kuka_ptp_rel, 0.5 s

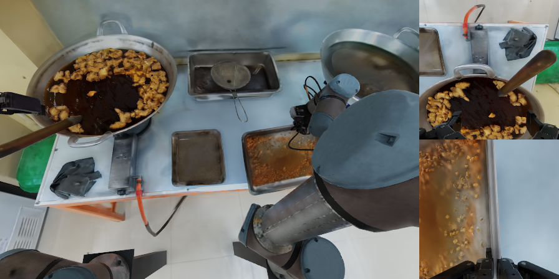R joints 54 -81 125 -140 -84 54, 480 -457 163, 15 0 -99, 99 2 15, 5. L joints 72 -127 113 -102 -82 -15, 370 365 503, 46 0 -89, 0 100 0, 88. Camera 80 -6 856, 47 -9 -88, -10 -99 5

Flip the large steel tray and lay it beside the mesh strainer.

R: PTP_REL {A1 2.76, A2 5.26, A3 -4.35, A4 1.89, A5 -2.40, A6 3.33}
R: GRIP(0.0)
L: GRIP(87.6)
